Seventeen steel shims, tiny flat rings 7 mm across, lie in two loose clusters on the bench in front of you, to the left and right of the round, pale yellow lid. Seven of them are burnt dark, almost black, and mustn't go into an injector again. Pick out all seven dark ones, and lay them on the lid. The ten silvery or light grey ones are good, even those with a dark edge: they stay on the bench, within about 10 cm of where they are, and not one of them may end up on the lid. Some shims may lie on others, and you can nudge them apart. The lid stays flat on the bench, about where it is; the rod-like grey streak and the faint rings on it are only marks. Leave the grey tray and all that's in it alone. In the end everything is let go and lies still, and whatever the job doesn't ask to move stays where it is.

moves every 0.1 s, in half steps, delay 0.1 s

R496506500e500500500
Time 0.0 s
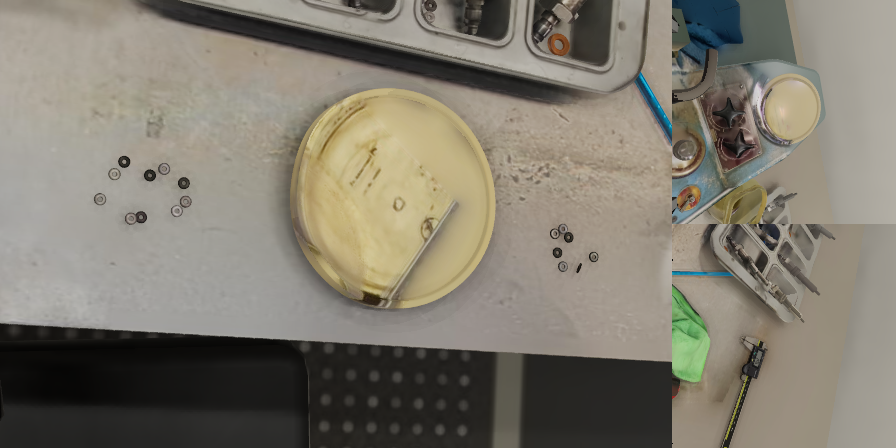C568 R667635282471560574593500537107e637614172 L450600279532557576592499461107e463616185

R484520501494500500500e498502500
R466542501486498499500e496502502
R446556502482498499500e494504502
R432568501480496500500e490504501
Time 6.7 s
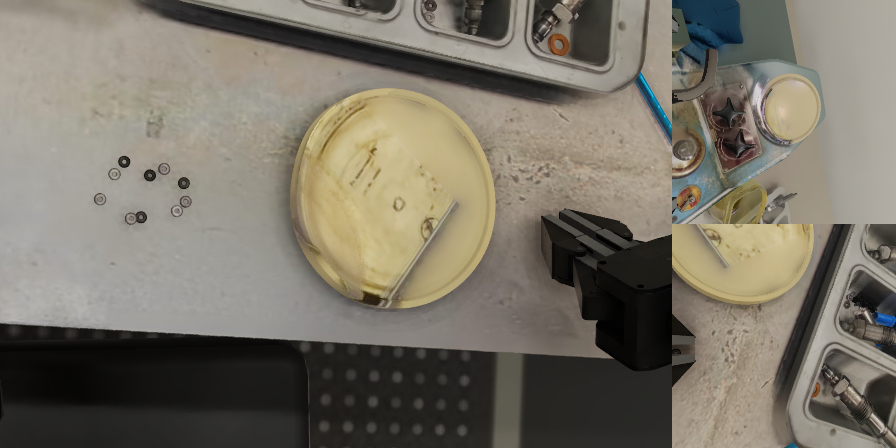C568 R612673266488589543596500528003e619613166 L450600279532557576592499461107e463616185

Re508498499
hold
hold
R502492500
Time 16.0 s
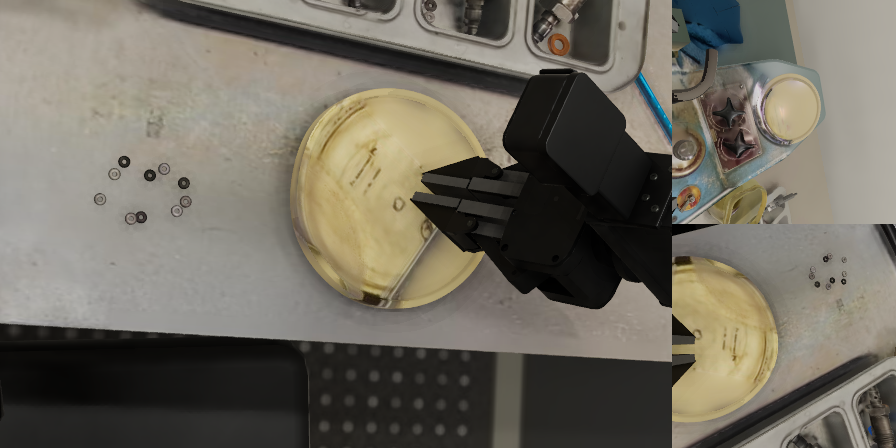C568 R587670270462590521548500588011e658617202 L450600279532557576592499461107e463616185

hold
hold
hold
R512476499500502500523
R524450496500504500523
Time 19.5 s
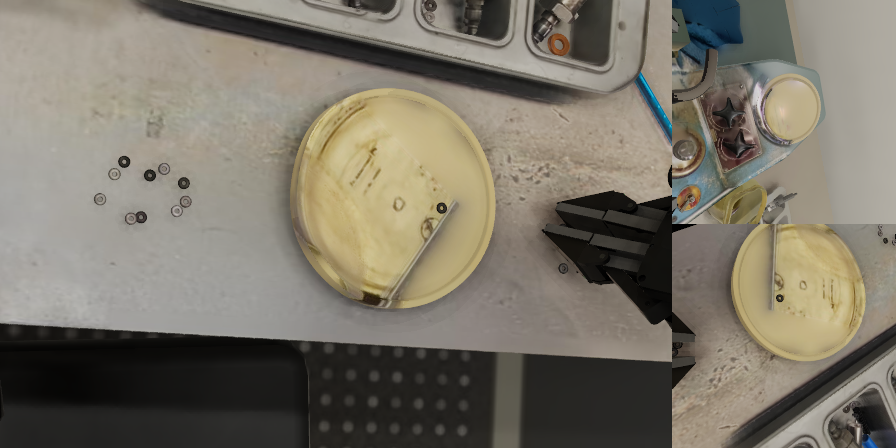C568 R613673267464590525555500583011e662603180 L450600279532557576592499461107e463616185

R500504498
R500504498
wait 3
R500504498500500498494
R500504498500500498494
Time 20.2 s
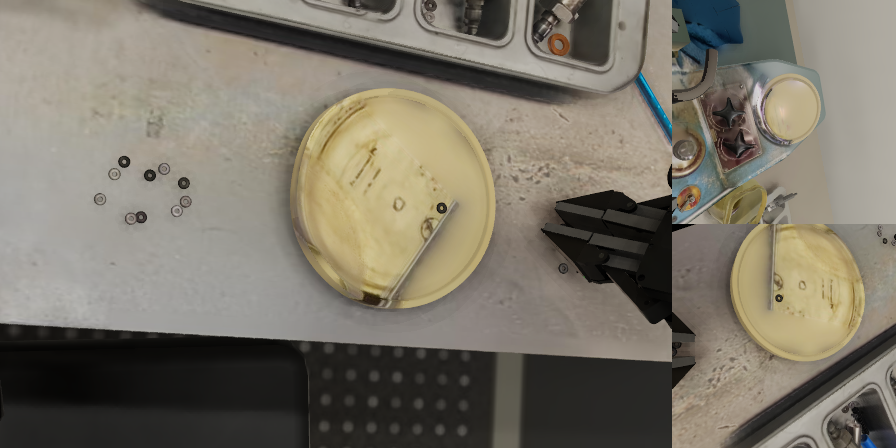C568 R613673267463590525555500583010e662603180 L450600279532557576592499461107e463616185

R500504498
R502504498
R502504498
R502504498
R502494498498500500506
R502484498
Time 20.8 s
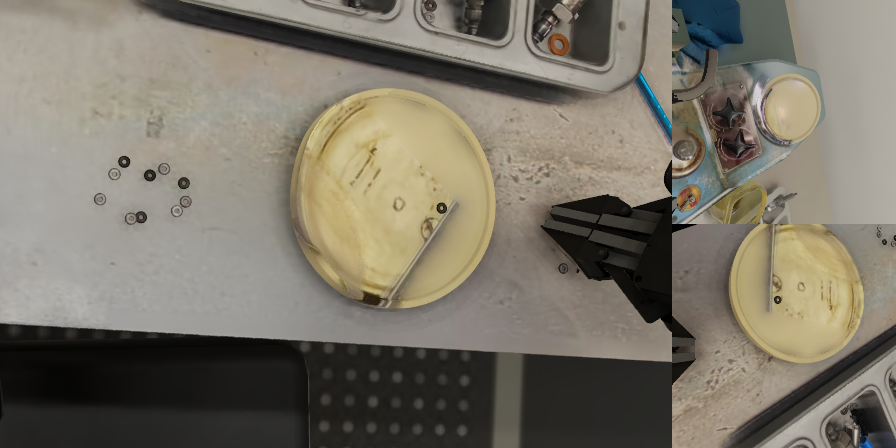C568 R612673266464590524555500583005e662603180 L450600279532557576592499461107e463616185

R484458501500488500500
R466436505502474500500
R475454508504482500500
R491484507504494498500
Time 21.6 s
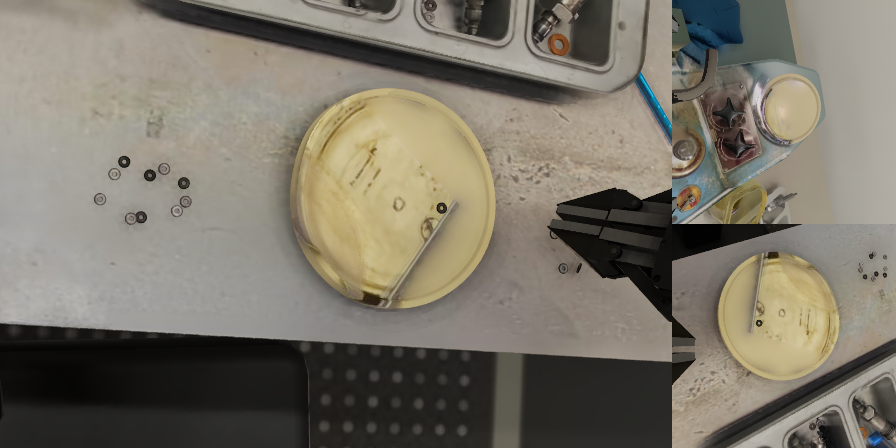C568 R608665266462590520546500589005e667602186 L450600279532557576592499461107e463616185

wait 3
R492502503500498502500e498506504
R474506504498492502500e493518517
R448512506498484504500e487534533
R426514508498478506500e482544546
R416514507498472504500e478548556
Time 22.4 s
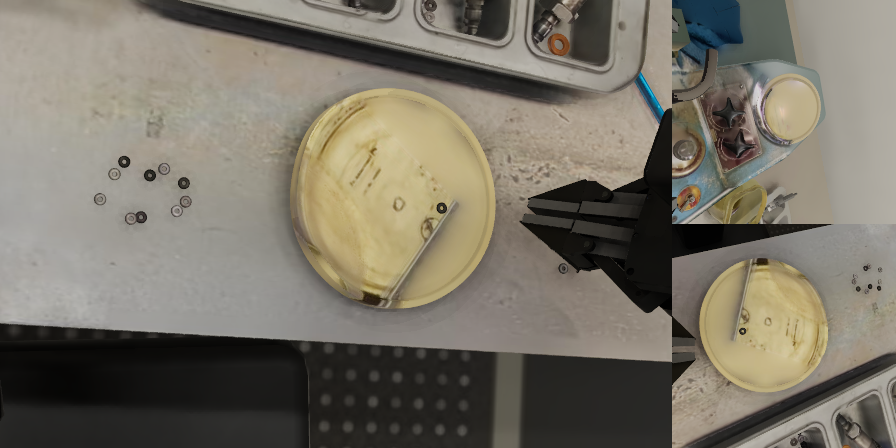C568 R600666267459590515537501593005e665607192 L450600279532557576592499461107e463616185

R416510507500470502500e477546562
R424508504502472500500e479536560
R440506501502476498500e484528551
R462502499502484498500e489516535
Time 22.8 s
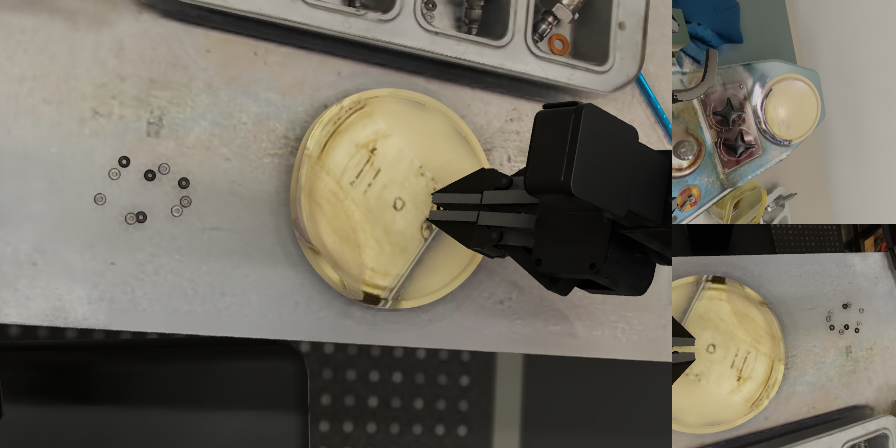C568 R587668268457590508520500598005e662614201 L450600279532557576592499461107e463616185

R482500501500494500500e495508514
R494502498
R496502498
R496500498
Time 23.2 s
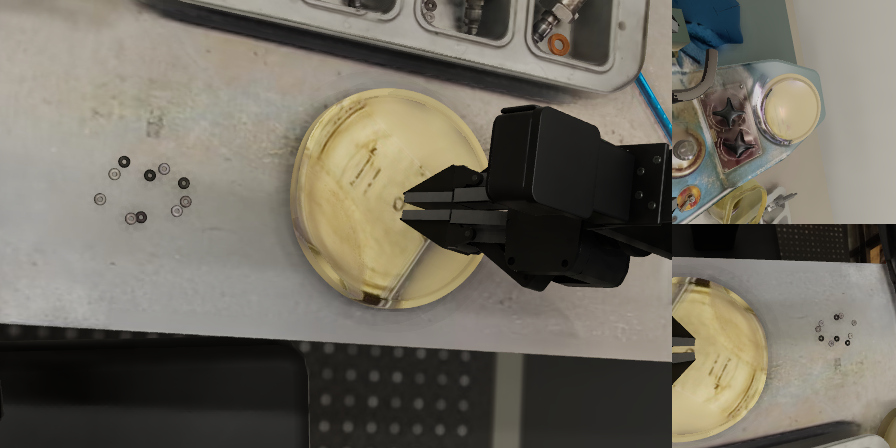C568 R584668268457590507516500599005e661616205 L450600279532557576592499461107e463616185

hold
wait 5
R500506500
R500510500
R500508500502500500514
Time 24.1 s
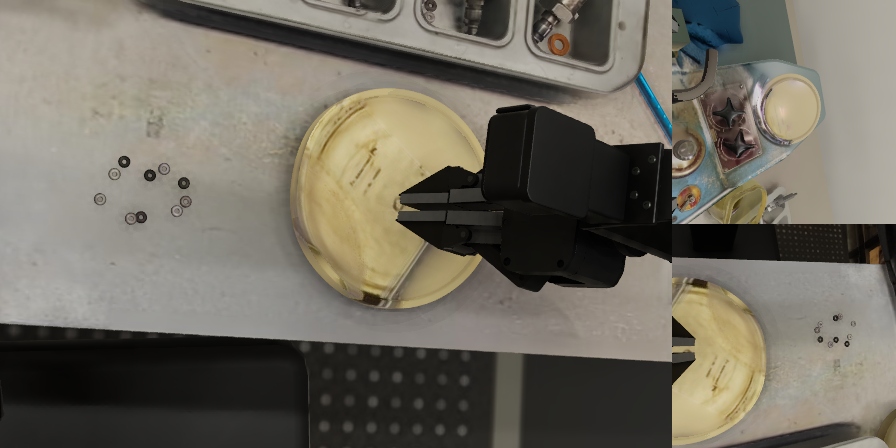C568 R584669268457590506515500599005e660616205 L450600279532557576592499461107e463616185

R502504500500500500507
hold
hold
hold
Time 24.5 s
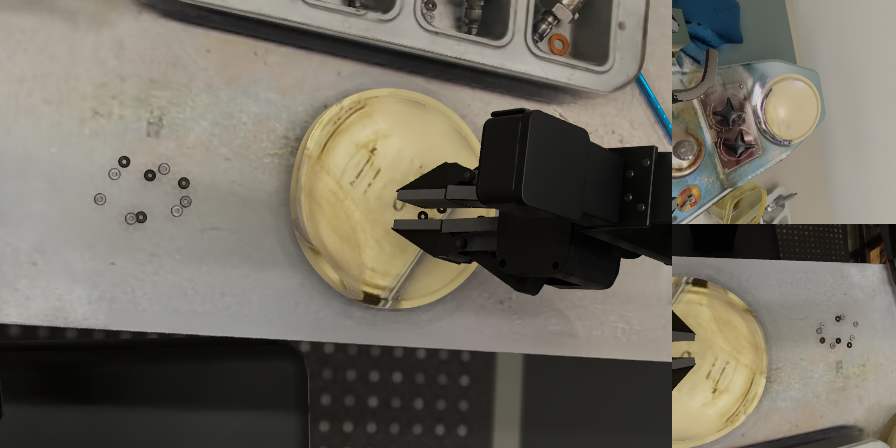C568 R584670268457590506515500599012e660616205 L450600279532557576592499461107e463616185

hold
R512474497500504500524
R522450494500510500524
R516464497502506500516
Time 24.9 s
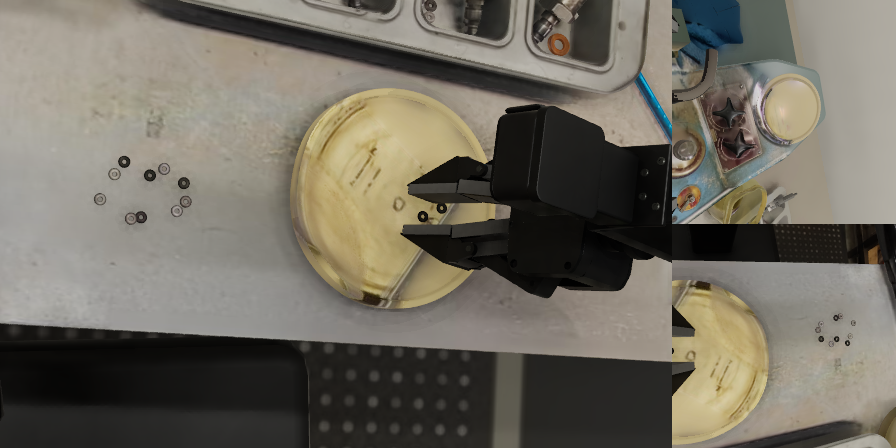C568 R585667267457590507518501598026e661615204 L450600279532557576592499461107e463616185

R504488498
hold
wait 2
R506502500e501498492
R516508499500504502500e500494474
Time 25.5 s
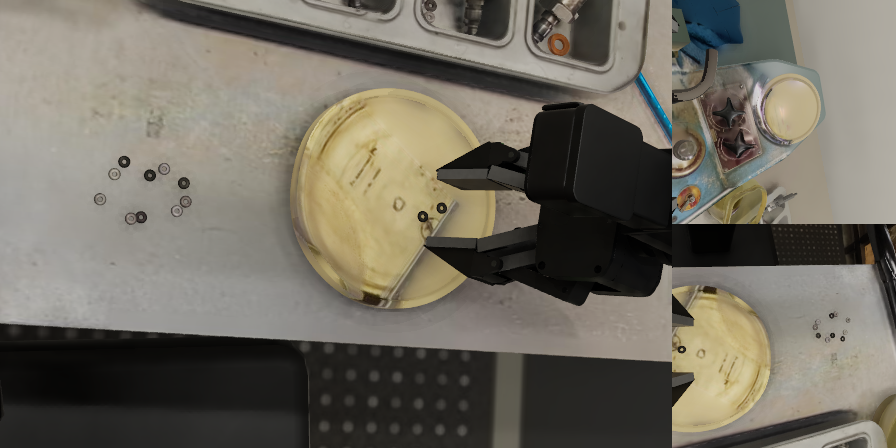C568 R587663267457590508519500598035e662614202 L450600279532557576592499461107e463616185

R532516497498508502500e500486452
R550524492498510502500e499480434
R565528487498512502500e500470420
R582530477498514500500e499460416
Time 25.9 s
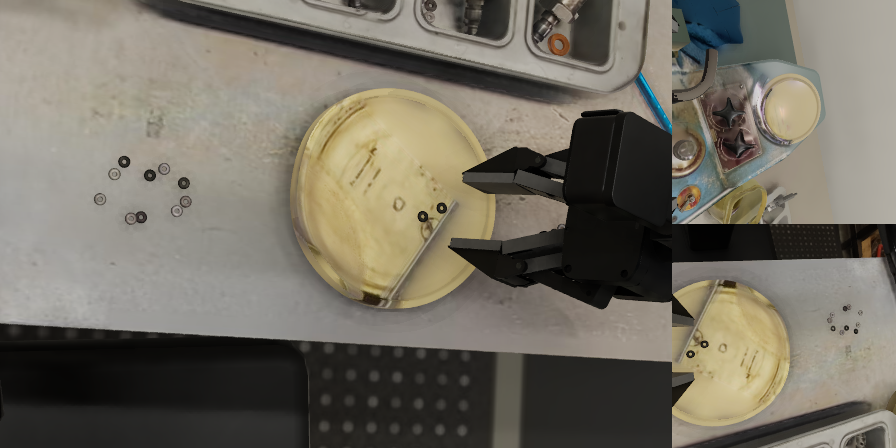C568 R593666267455589511523500597035e662611194 L450600279532557576592499461107e463616185

R590526473498514496500e500454420
R590522469498512494500e498452430
R574516472498508496500e500458446
R551510480498506496500e499472466
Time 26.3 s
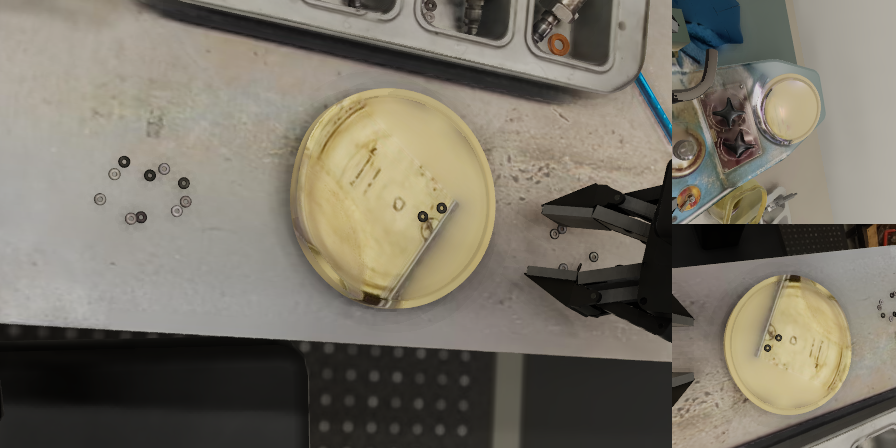C568 R609670262457589514530500595035e662603180 L450600279532557576592499461107e463616185

R523504492e499488484
R506502498
hold
hold
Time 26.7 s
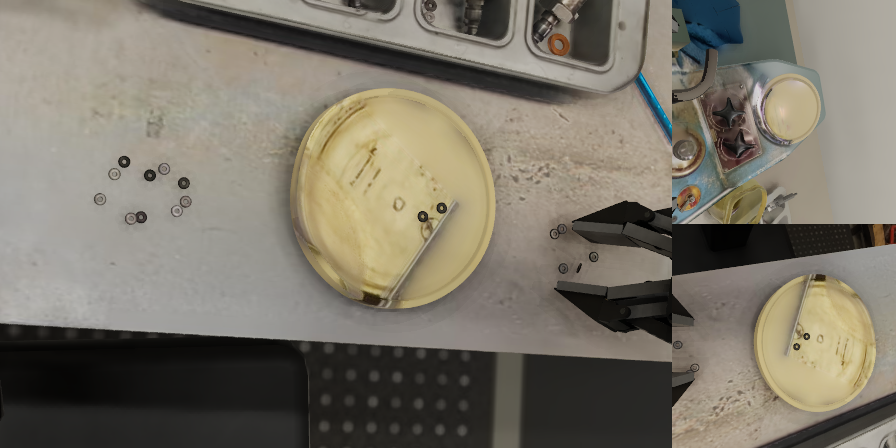C568 R614671261459590514532500595035e662600176 L450600279532557576592499461107e463616185

hold
R502506498500502500475
R502510498500500500475
R500510498500500500483
R500510500
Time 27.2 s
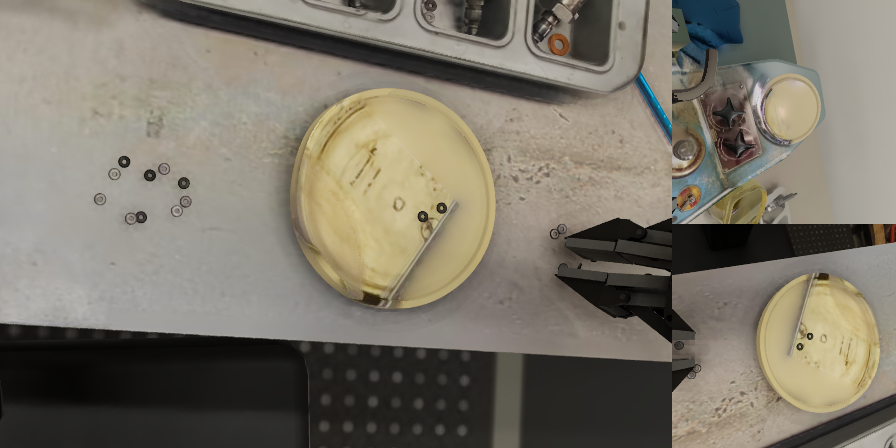C568 R614672261459590514532500595011e662600176 L450600279532557576592499461107e463616185

R498508500
R498506500
R496502500500500500494
R498502500500500500494
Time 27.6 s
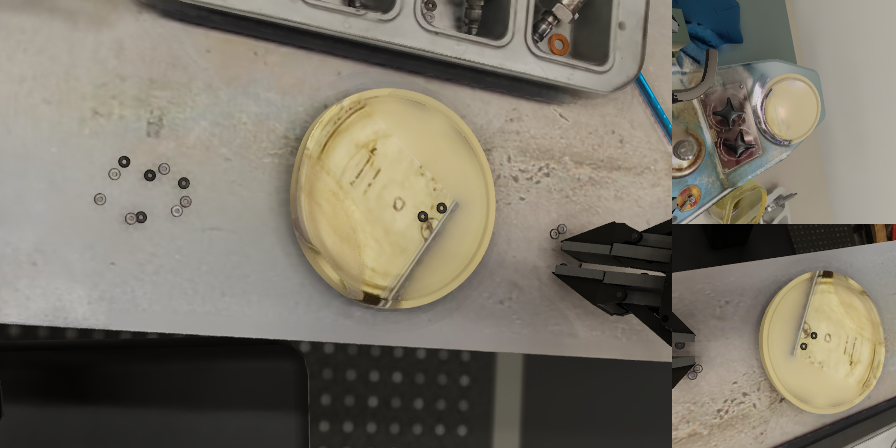C568 R614673261459590514532500595009e662600176 L450600279532557576592499461107e463616185

hold
hold
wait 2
R500494500500500500506
R500484500
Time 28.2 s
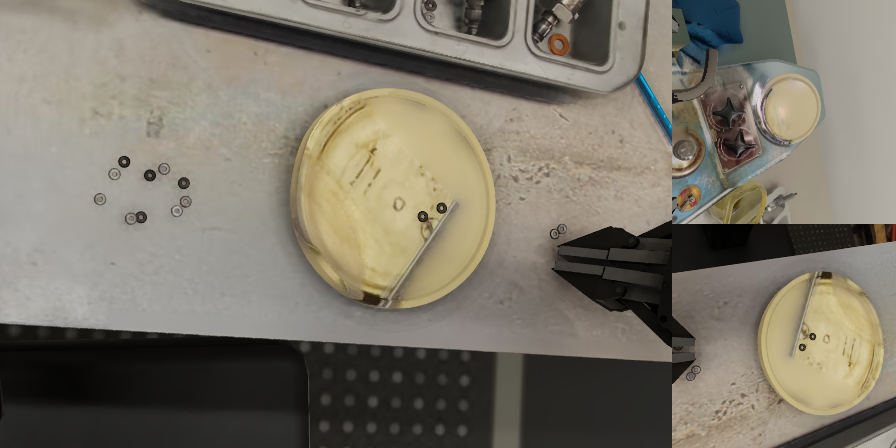C568 R614673260459590514532500595005e662600176 L450600279532557576592499461107e463616185

R482458503500496500500
R466438505500490500500
R472456506502490502500
R488484505
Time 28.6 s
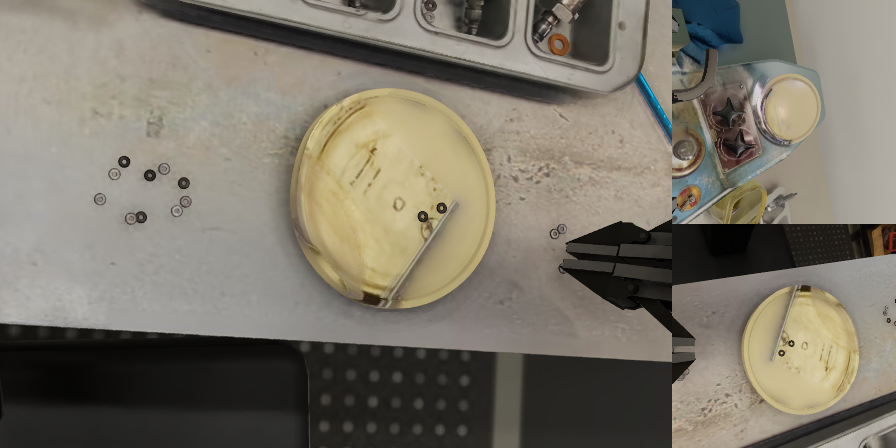C568 R610665261458590512528500596005e664600178 L450600279532557576592499461107e463616185

hold
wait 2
R492498505e500504506
R473498512502500506500e501514518
R448496524505500512500e503524534
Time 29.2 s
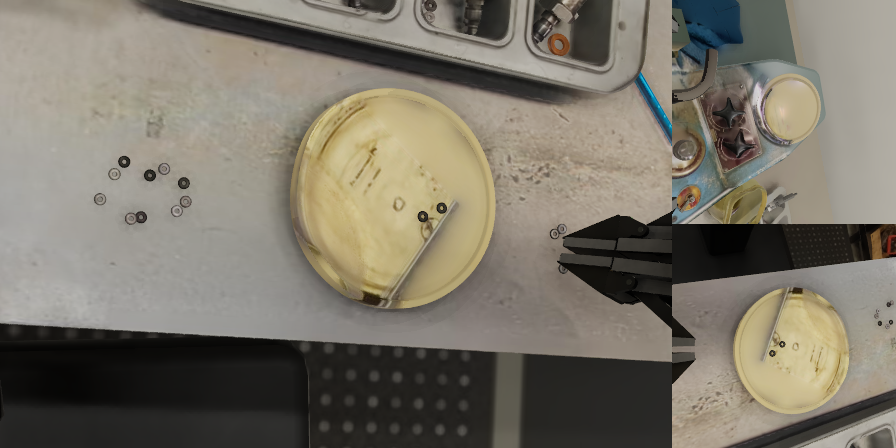C568 R609665262457590512528500596005e664601180 L450600279532557576592499461107e463616185

R428494532503500514500e502534552
R412490535503498514500e501540568
R406490531505494514500e502540580
R408492523503492510500e505534586
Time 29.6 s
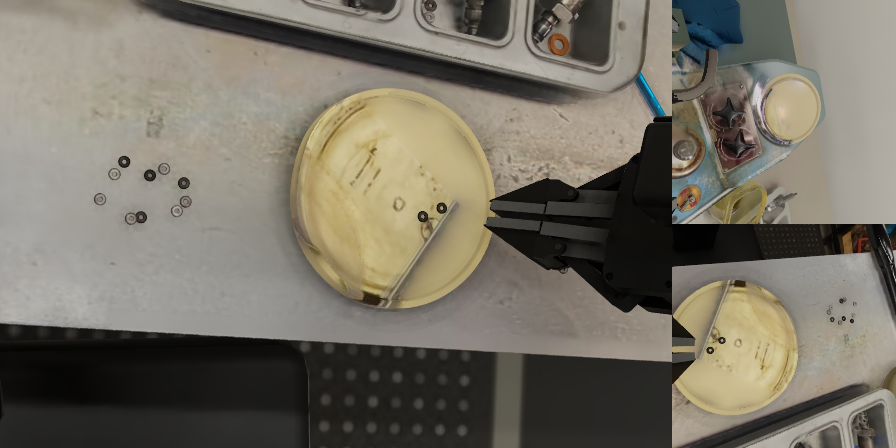C568 R591663268448584514528501596005e665608193 L450600279532557576592499461107e463616185

R421498514500490504500e503528594
R432502507500488498500e506518596
R454510500499488492500e505510592
R469514494501488488500e507500584
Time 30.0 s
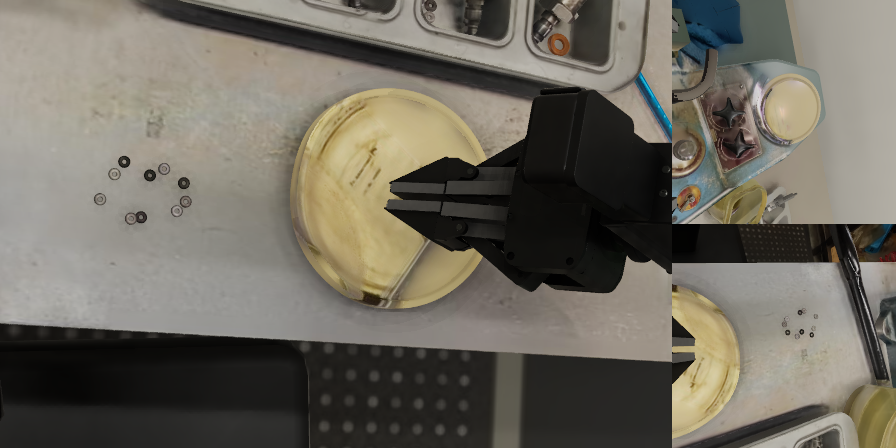C568 R577664268447585509521502598005e665612210 L450600279532557576592499461107e463616185

R487518493501490486500e508494574
R500516494501490486500e507492560
R508514497501494486500e503492544
R506508500501496492500e502494528
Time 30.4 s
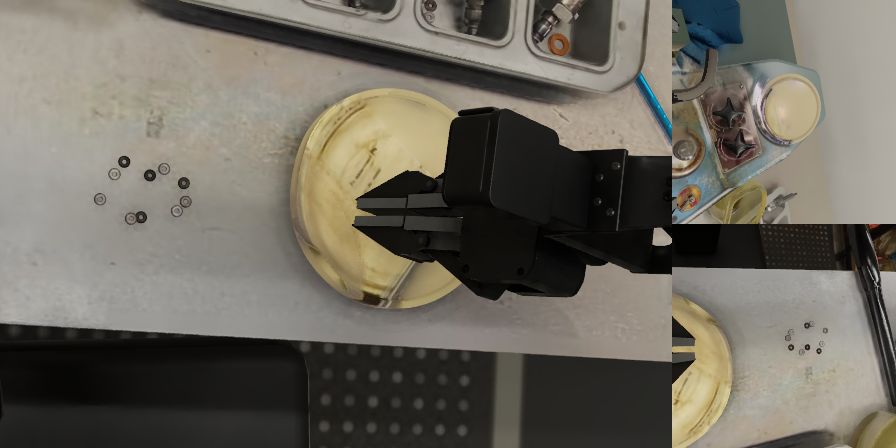C568 R576668267455589507516501599005e666612221 L450600279532557576592499461107e463616185

Re503496512
hold
hold
hold
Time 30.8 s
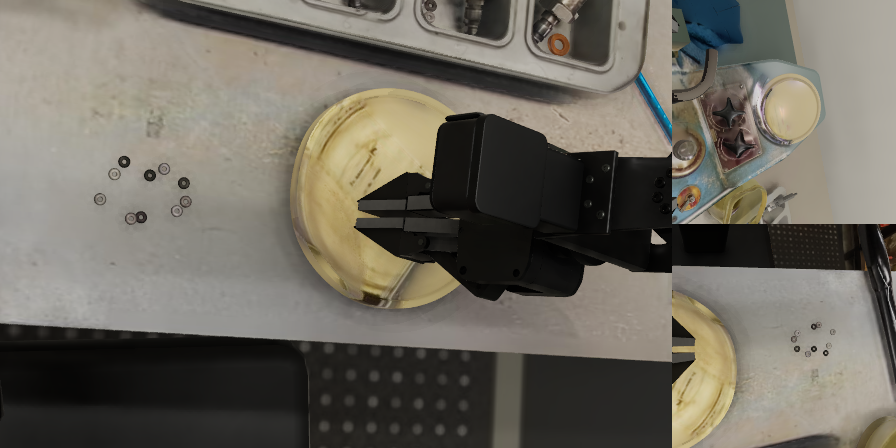C568 R577668267457590507515500599005e667611224 L450600279532557576592499461107e463616185

hold
R502506500
R502512500
R502510498500500498514
R500504498500500498508
hold
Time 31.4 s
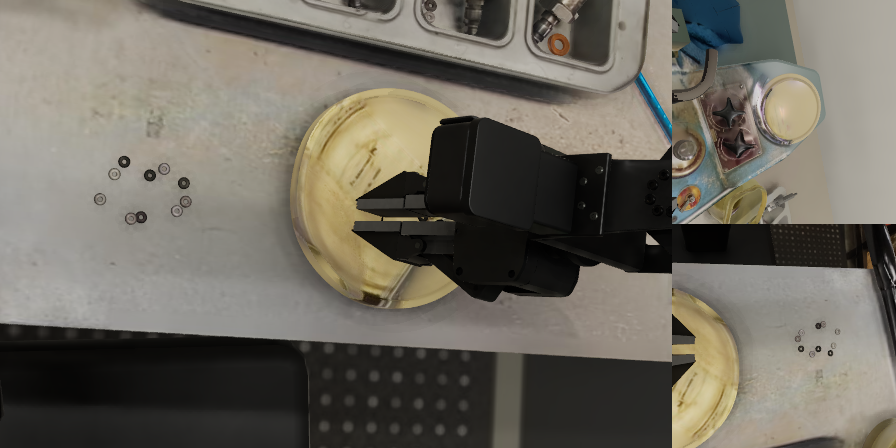C568 R577670267458590507515500599014e667611224 L450600279532557576592499461107e463616185

hold
hold
hold
R488474499500490502523
R476448498500480502523
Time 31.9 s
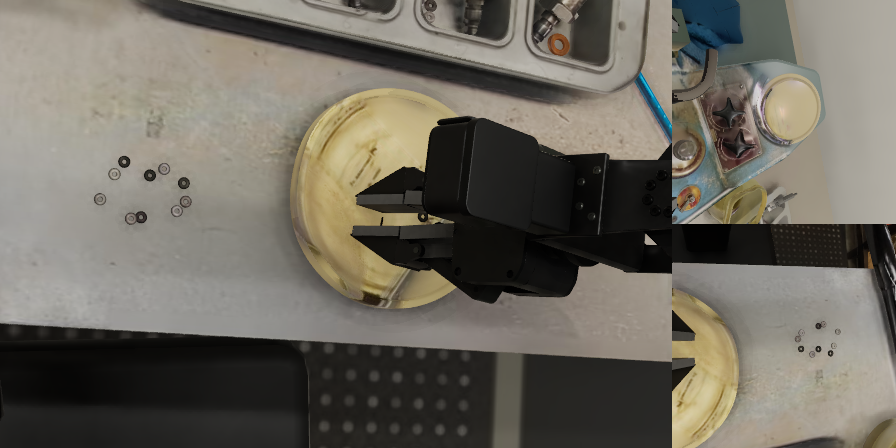C568 R576668266457590505512501599020e667611226 L450600279532557576592499461107e463616185

R484462503502486500515
R496486506
hold
hold
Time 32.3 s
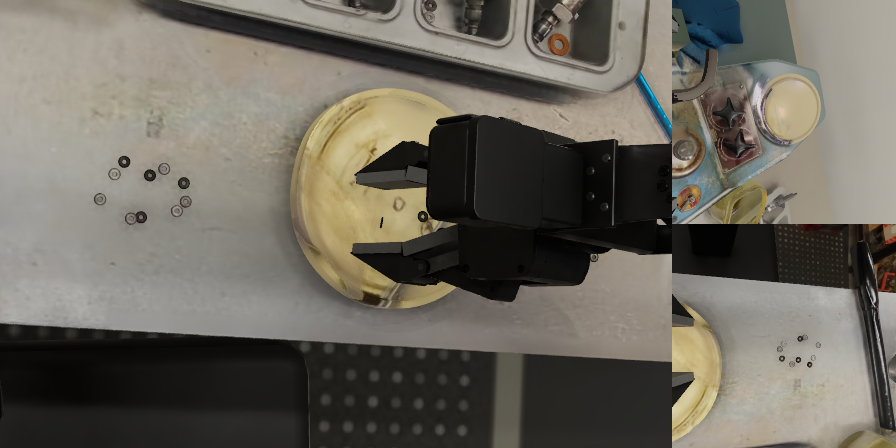C568 R574664267457590503506500600035e666610231 L450600279532557576592499461107e463616185

hold
R492502499e496502504
R474506500498496504500e487508517
R448510502499492508500e475512536
R428512504499490508500e460514557
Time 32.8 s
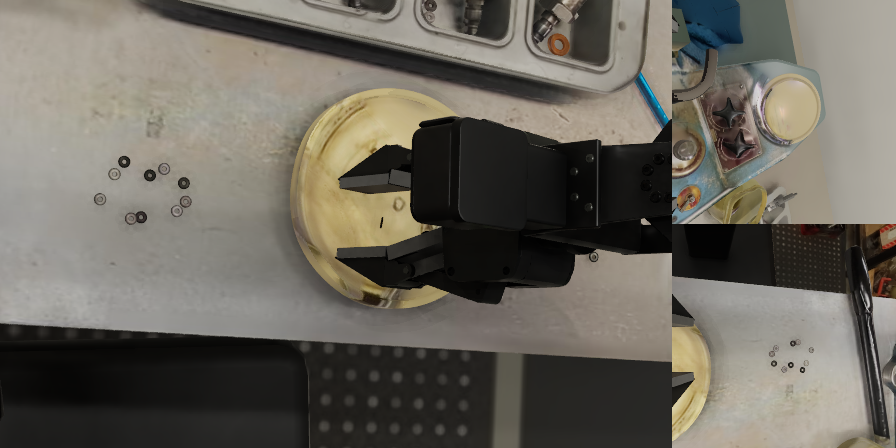C568 R570664266455589501504501600035e664611234 L450600279532557576592499461107e463616185

R412510503499486508500e448512576
R408510503500482506500e441504587
R412510503502482502500e437492593
R420510502502482500500e435482595
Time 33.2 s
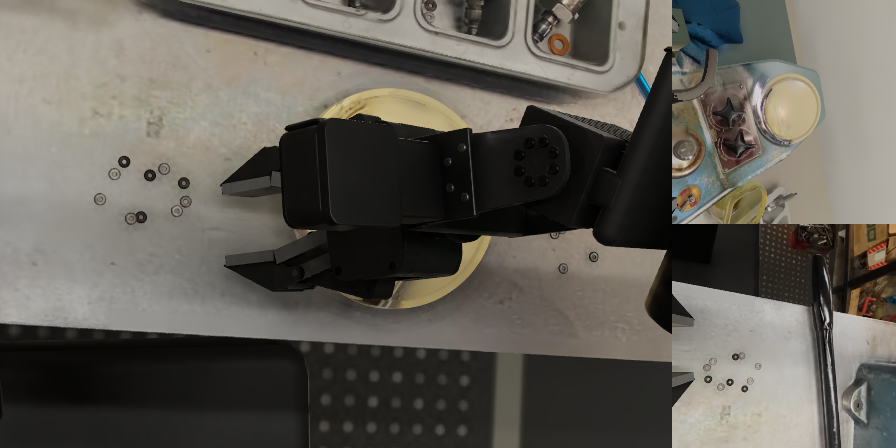C568 R551668264451587494493503600035e653611250 L450600279532557576592499461107e463616185

R434508505504482496500e437472591
R453510510508486493500e442466581
R467510511508488493500e451464566
R483510511505492492500e462468551
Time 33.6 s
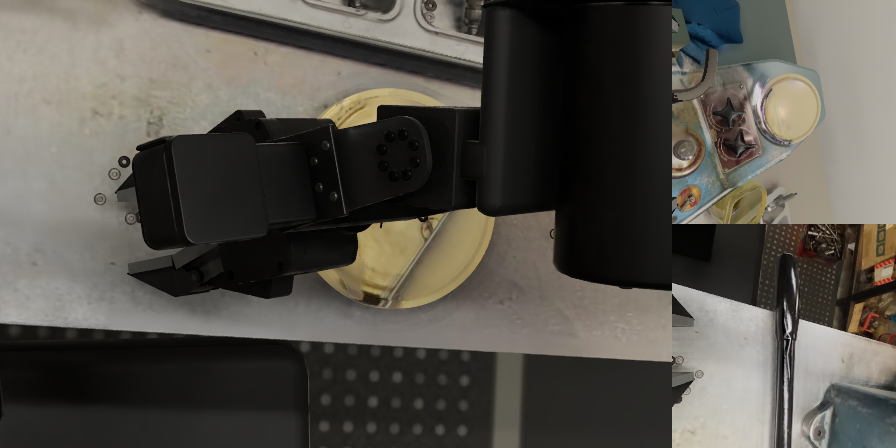C568 R541670264454588491483502599035e643607265 L450600279532557576592499461107e463616185

R491504511506496494500e474478532
R495500508e489492513
hold
hold
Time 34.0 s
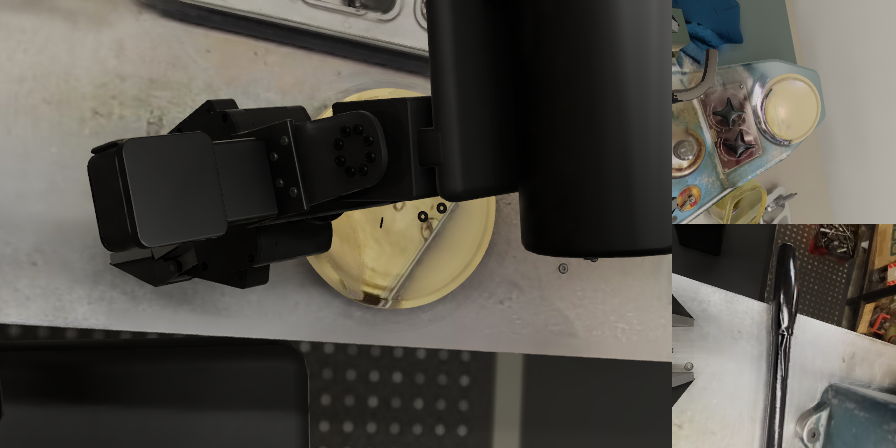C568 R539671266457590492480499598035e638603271 L450600279532557576592499461107e463616185

hold
hold
R502504500500500500475
R504506500500500500475
R506506500498500500484
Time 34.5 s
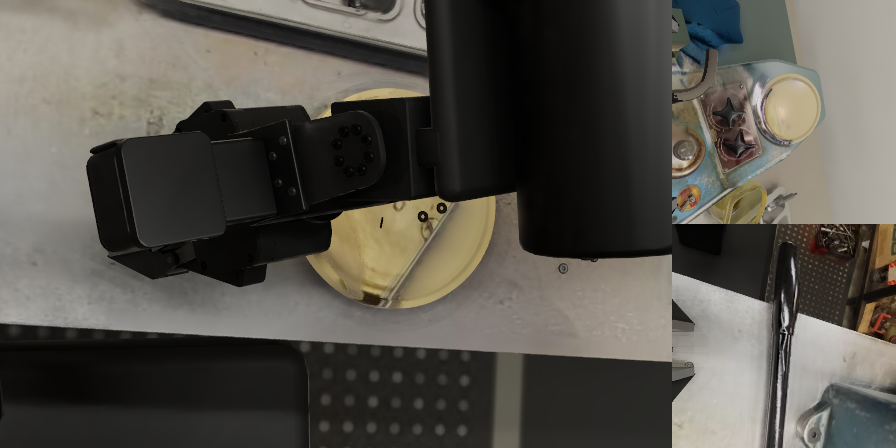C568 R539671266457590492480499598014e638603271 L450600279532557576592499461107e463616185

R506508502
R506508504
R506506502
R504508502
